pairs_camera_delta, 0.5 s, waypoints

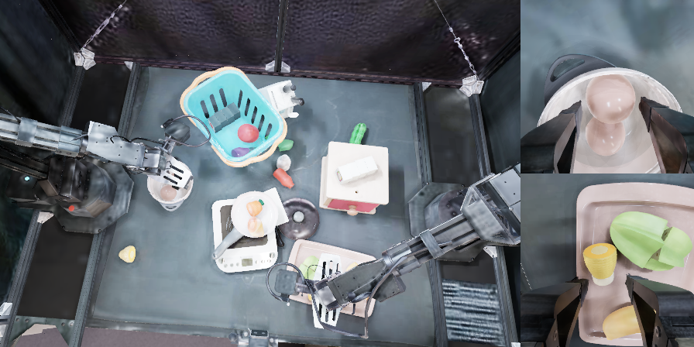R 150 278 836, 0 32 95, 17 -93 32, 37. L -222 12 930, 16 19 97, 88 43 -23, 51. Camera 923, 2 -34 -94

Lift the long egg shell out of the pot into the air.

R: position x=-4 y=-6 z=-23 rotation rx=-0.6 ry=-1.0 rz=+0.6 grip=+1 | L: position x=+1 y=+5 z=+11 rotation rx=+0.0 ry=+0.0 rz=+0.5 grip=+1
